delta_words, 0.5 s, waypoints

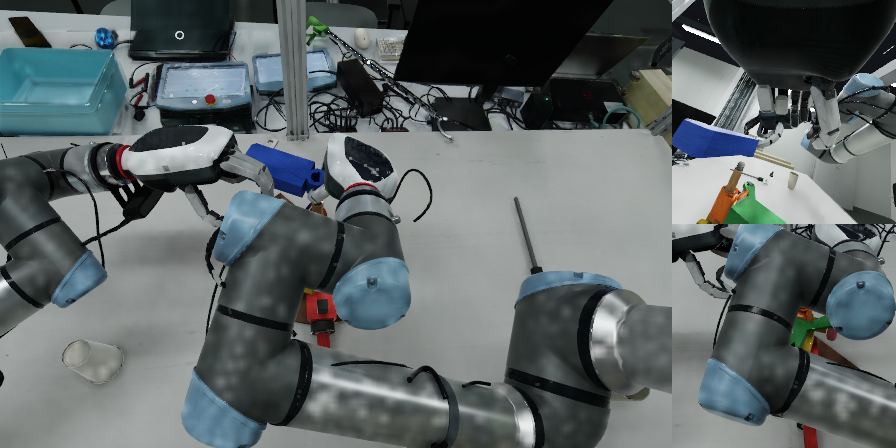R 1 551 411, -66 71 26, 37 0 93, 38, tips -29 110 191, -30 162 193, -52 159 185, -19 106 114, -62 116 85. L -109 485 306, 56 24 -79, -73 60 -34, 58, tips -66 -94 181, -64 -170 185, -84 -159 173, -37 -102 119, -79 -117 77. Camera 844, 4 86 50, 100 -5 0

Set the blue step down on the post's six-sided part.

R right 1 down 8 tipaway 0 close 38t500500500i500499500m500500500r500500500 L right 0 tipaway 0 open 3t500500500i500500500r500500500
